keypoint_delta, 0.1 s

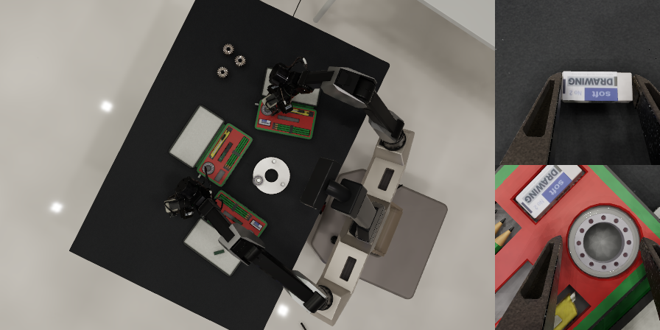R 88 1438 296, -50 79 -34, -55 1 83, 51. L -280 1439 -72, -77 61 -19, -23 2 97, 42. Camera 1464, 0 100 6, 100 0 0

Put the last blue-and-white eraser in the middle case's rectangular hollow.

R501479499493500507500499501 L509475501508498469487500551
